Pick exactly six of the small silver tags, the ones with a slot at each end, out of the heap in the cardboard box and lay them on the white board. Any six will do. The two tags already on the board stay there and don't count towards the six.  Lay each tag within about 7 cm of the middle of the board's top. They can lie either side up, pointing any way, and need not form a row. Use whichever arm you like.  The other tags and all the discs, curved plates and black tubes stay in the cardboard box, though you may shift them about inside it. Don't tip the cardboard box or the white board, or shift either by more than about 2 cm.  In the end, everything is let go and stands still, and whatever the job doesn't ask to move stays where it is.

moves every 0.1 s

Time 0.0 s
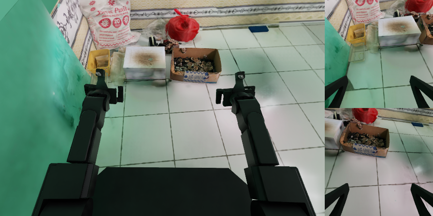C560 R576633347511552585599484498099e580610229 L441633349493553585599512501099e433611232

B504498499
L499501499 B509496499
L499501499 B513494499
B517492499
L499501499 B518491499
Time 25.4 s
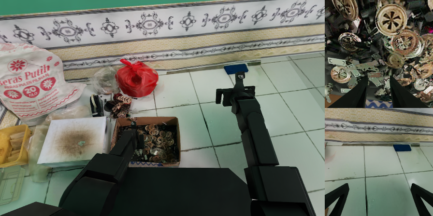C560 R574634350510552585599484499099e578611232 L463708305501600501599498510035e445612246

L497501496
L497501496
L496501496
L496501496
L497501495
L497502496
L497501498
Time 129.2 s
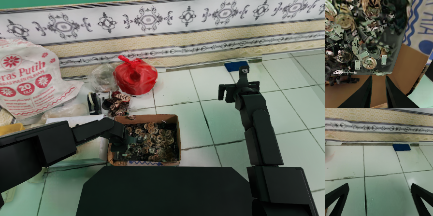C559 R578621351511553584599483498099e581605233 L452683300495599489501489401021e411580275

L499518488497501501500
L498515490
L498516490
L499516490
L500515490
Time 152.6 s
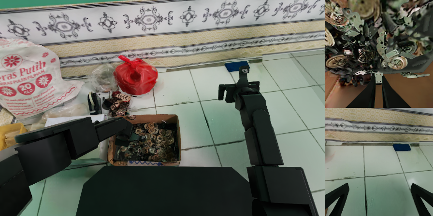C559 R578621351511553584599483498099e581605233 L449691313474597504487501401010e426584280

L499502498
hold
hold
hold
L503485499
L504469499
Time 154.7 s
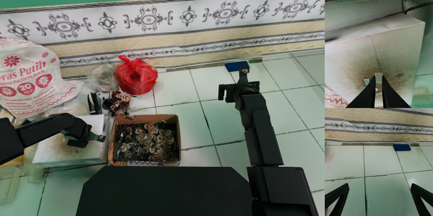C559 R578621351511553584599483498099e581605233 L407670305479598503487500401010e389564267

L452501498500500504500
L453500501501499505500e493494495
L456500500500499504500e494495496
L470501501
L472504498500499504500
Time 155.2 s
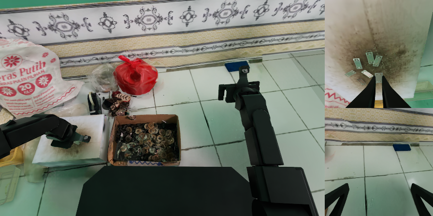C559 R578621351511553584599483498099e581605233 L392670306477597504487501401010e386560266

L474506498
L474506496499500503500
L476504497499500503500
L480502499500500503500
L485504500500500503500
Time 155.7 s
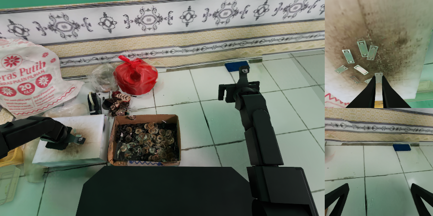C559 R578621351511553584599483498099e581605233 L386672304478597503488501401010e386561266

L489506500500500503500
L491509500499500503500
L496508501
L498508501
L495508501
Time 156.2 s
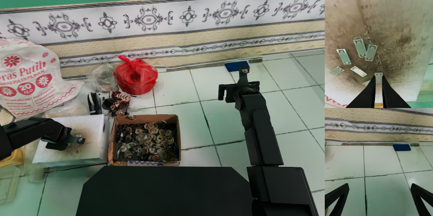C559 R578621351511553584599483498099e581605233 L384675304477597503488500401010e388562267

L494506501500501503500
L495504501
L496502501
L496502500
L496502500
L496502500
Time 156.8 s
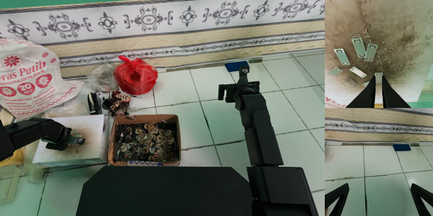C559 R578621351511553584599483498099e581605233 L383676305476597503488500401010e388563267

L498502501
L499501501
hold
hold
hold
L499501500500500500516
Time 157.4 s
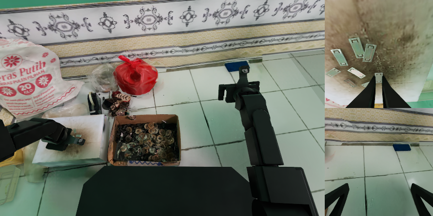C559 R578621351511553584599483498099e581605233 L383676304475597503488500401013e389563267

L499501500500500500516
L500501500500500500510
hold
hold
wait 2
L500491500
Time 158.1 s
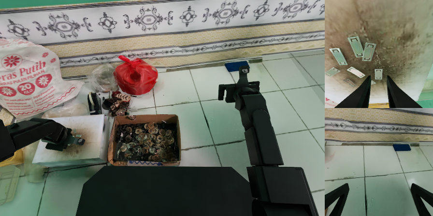C559 R578621351511553584599483498099e581605233 L382676304474597503488499401025e388562267

L500481500
L504468501
L507460503502500498500
L516458501503501497500
L523460496503501496500
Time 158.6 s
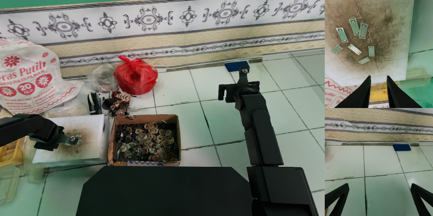C559 R578621351511553584599483498099e581605233 L382661301471596502489499401025e380553261

L527468489502502496500
L526476482501502496500
L520489484500501496500
L511495494
L506497501
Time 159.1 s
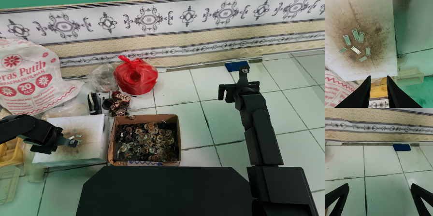C559 R578621351511553584599483498099e581605233 L388653296473596503487500401025e375548256

L505497500
L505497500
L505498500
L502499499
L501500498
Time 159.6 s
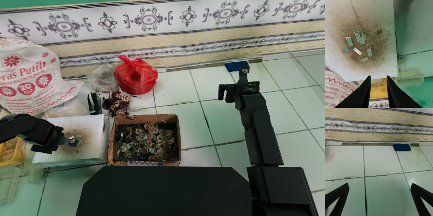C559 R578621351511553584599483498099e581605233 L389653296475597504487500401025e375547255

hold
hold
hold
hold
hold
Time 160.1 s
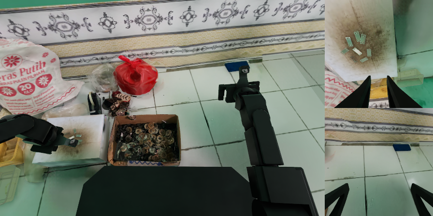C559 R578621351511553584599483498099e581605233 L389652296475597504487500401025e375547255

hold
hold
hold
hold
hold
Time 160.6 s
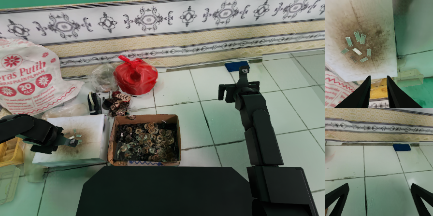C559 R578621351511553584599483498099e581605233 L389652296475597504487500401025e375547255

hold
hold
hold
hold
